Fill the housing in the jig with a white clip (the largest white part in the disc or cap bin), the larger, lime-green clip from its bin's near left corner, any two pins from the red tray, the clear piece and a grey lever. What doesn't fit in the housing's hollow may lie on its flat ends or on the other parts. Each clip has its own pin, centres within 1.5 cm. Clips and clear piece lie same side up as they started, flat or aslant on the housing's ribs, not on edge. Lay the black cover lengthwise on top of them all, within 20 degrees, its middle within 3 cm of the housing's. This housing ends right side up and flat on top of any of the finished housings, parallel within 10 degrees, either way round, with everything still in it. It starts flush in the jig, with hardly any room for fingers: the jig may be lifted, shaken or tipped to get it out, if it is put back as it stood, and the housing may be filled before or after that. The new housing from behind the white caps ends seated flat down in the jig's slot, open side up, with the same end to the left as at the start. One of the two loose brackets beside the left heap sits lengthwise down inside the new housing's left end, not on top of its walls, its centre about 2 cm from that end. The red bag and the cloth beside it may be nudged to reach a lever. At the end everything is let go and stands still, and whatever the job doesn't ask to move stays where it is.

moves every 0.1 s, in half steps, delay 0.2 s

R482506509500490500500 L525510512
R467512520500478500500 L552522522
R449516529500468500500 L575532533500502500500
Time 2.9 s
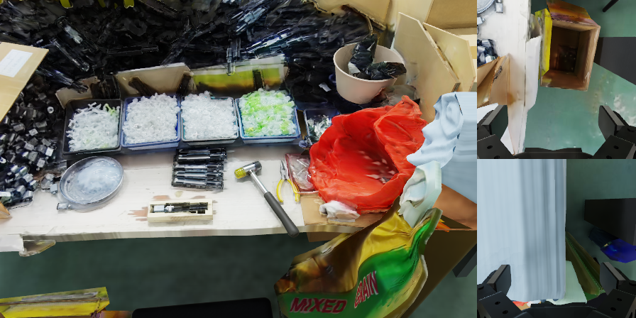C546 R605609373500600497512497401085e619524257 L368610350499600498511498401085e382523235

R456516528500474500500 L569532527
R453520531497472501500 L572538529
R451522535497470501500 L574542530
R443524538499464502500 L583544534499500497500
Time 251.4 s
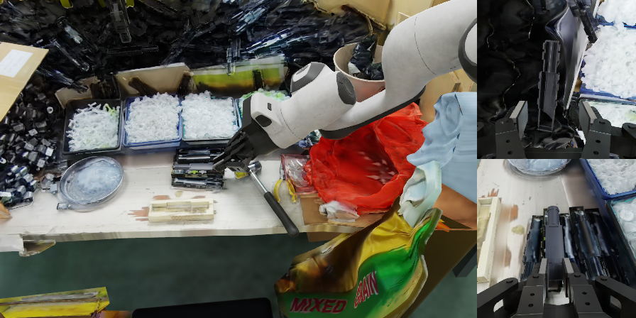C546 R485671409423564502502500600014e599580371 L431619468498599517521517404050e398565342

R501502494
R502502496
hold
hold
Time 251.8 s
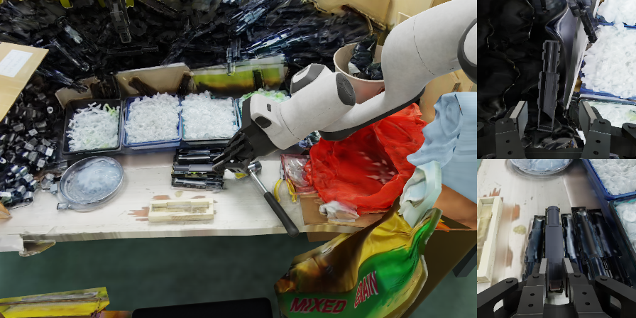C546 R485672408423564501501500600014e598580371 L431619468498599517521517404050e398565342

hold
hold
R500502500
R500504500
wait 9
R500502500500500500514
R500502500500500500514
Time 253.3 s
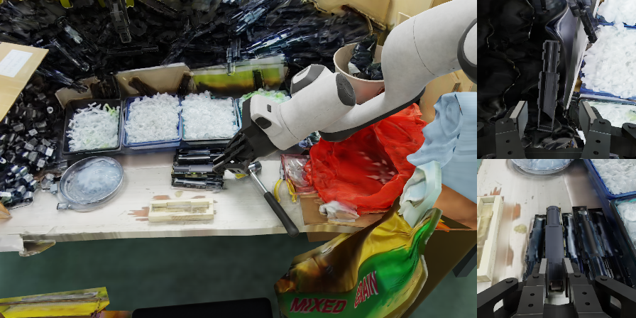C546 R485672408423564501501500600014e598580371 L431619468498599517521517404050e398565342

R500502500500500500514
R500500500500500500506
R497496501
R497496503
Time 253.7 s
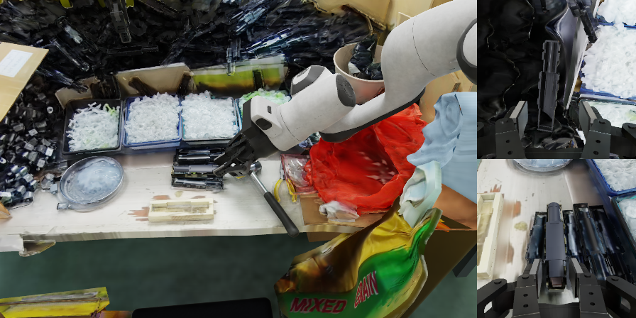C546 R486673408424565501501500600028e598580371 L431619468498599517521517404050e398565342

R497496503
R497496503
R497496503
R498496504
R498496504
R498496504
R497496501
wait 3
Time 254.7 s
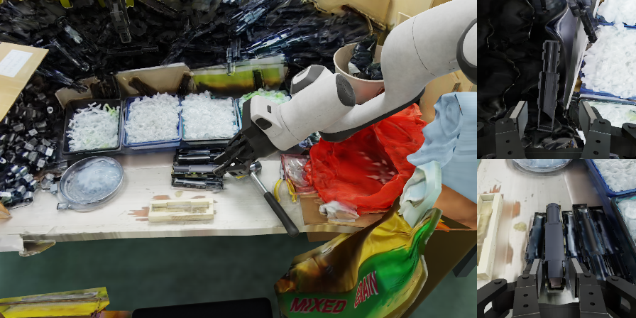C546 R485673408424565501501499600028e598580371 L431619468498599517521517404050e398565342

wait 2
R503494499 L502516510500504500495
R503488497 L504532520500508500495
R505476498 L505548527500512500490
R505466498 L506558534501516503493
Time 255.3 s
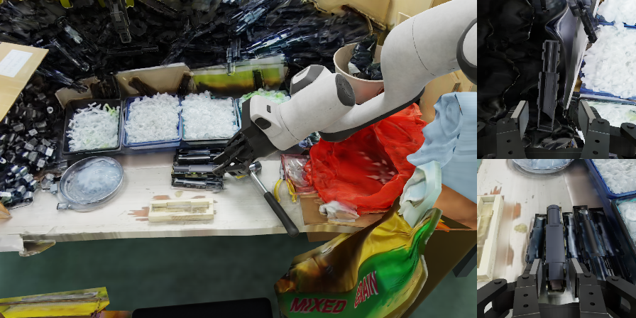C546 R485672408423564501501499600028e598579371 L430619468498599517521517404047e398566343

R516442499 L507552528502514501495
R527424495 L508540521504510502500
R556424493 L506522516504508500500
R581434491 L502504510504506500500
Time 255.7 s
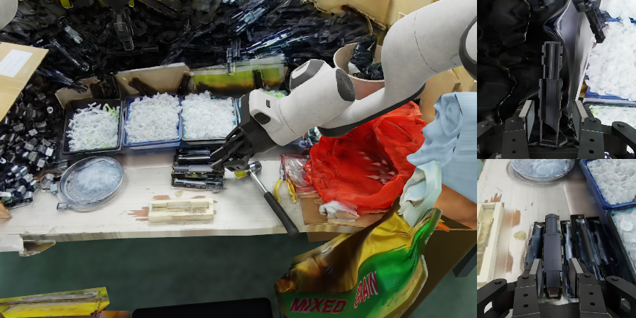C546 R484668409423563501500498600028e599577370 L431627471498599515517516403038e399575346

R600446489495502496500 L502492510504506500500
R611458485495502496500 L503490508504506500500e501494498
R612466481495500496500 L501492507504506500500
R603470477 L502492505504506502500
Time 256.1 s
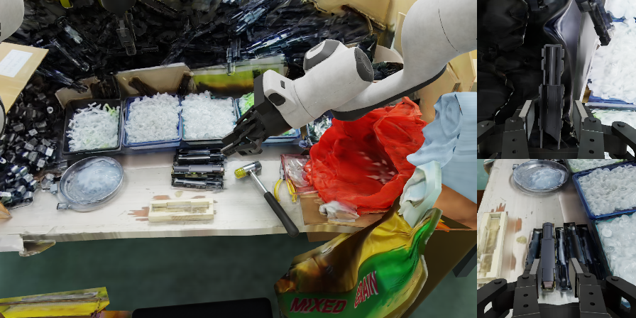C546 R493657410422563502501498600028e605569369 L431630472498599516517516403038e399579347

R580480475 L501494503e501494498
R566482476
R555484477
R549486479
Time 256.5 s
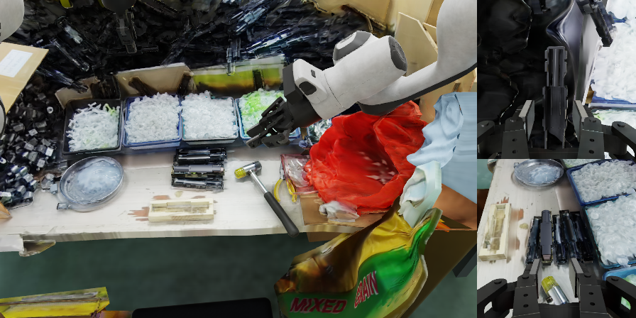C546 R506653411422563502502500600028e615563367 L431629473498598517514517403038e399579347

R547486480
R542490482
R539492483
R542494486
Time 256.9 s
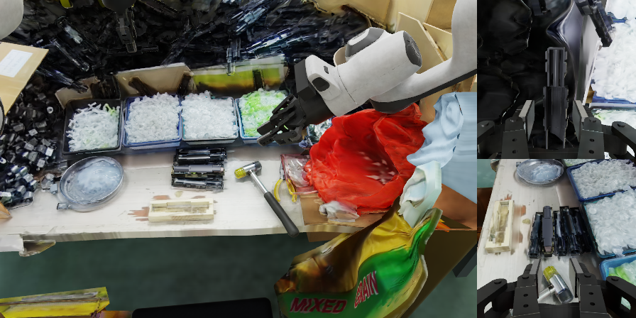C546 R511650410422563501502500600028e618560366 L431629472498598517514518403038e399578347

R545494488
R549494490
R550494492
R547496493
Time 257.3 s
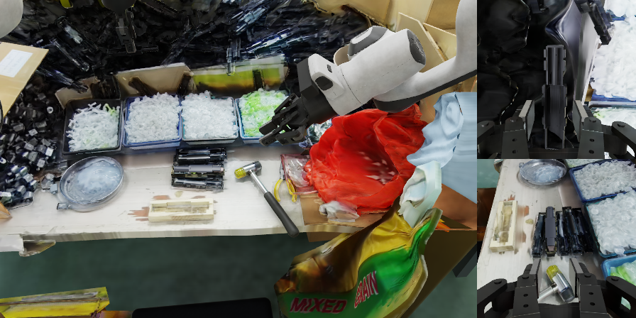C546 R512649409422563501501501600028e619559365 L431629472498598517513517402038e399577346

R542498495
R537500495
R536500494
R534500494
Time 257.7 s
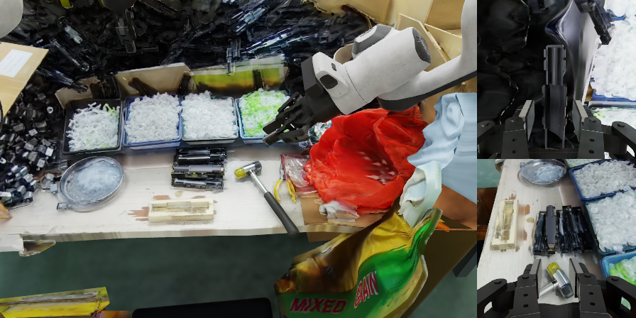C546 R514648409422563501501501600028e620558365 L431629472497598517513517402038e399577346

R534500494
R531502495
R525502498
R513500500
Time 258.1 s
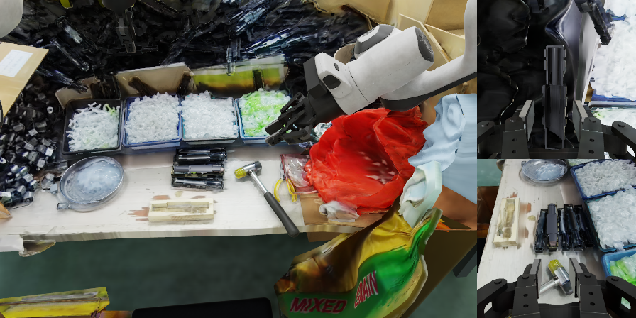C546 R516648408423564500501500600028e621557364 L431629472497598517513517402038e399577346

hold
R496500500
R493500501
R491500500
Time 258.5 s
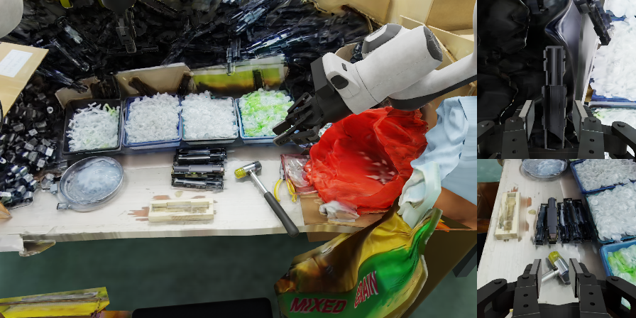C546 R519648408424564501501500600028e623556363 L431629472498598517513517402038e399577346

R491500500
R491500500
R491500500
R491500500
R491500500
R491500500
R493500501 L500504504
R493500501 L500508504
R494502499 L500514504
R496502500 L501520503
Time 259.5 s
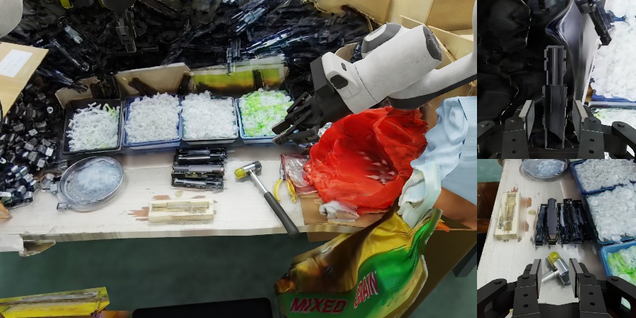C546 R519648408423564501500499600028e623556363 L431629472498598517514518403038e399577346

L500524500
L500524500
R502504501 L500520500
R502504501 L499516497
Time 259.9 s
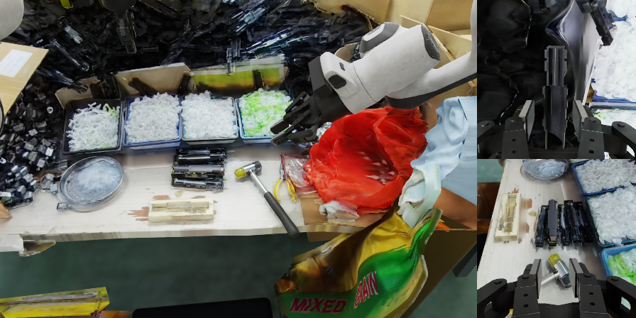C546 R518648408423564500500499600028e622556363 L431630473498598518514518403038e399578346

R502504501 L500510496
L500506496
L498502495
L498502495
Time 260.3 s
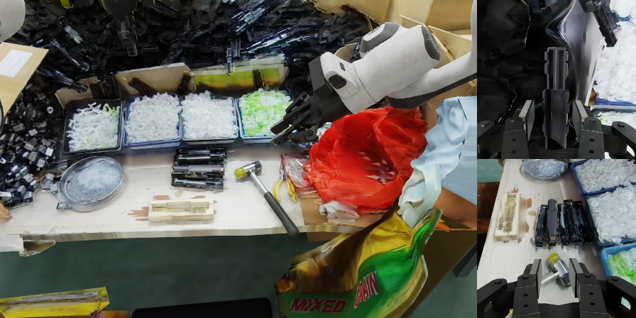C546 R518648408424564501500499600028e622556364 L431632473498598518514518403038e399578347

L498500495
L498500495
hold
hold
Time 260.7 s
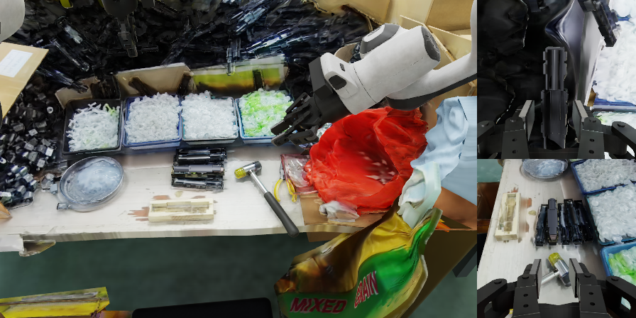C546 R518649408423564500500500600028e622557364 L431632473498598518514518403038e399577346

hold
hold
hold
hold
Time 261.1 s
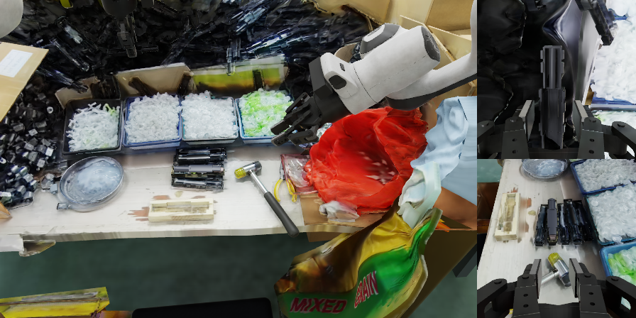C546 R518649408423564500500500600028e622557364 L431632472498598517514517402038e399575346

hold
L501500503501500498463
L501500503501500498463
L501500503500500500466
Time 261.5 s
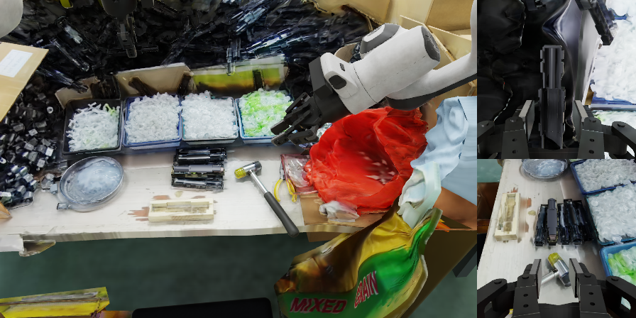C546 R518649408423564500500500600028e622557364 L431632472498598517514517402036e399575346

L500500500500500500475
L500500500498500499475
L500500500500500500475
Le502506501
L502500501
L502500501
L502500501
L502500501
L502500501
L500500500
L500502500
L501494498
L500488496
L503468488
L505448480
L514450456
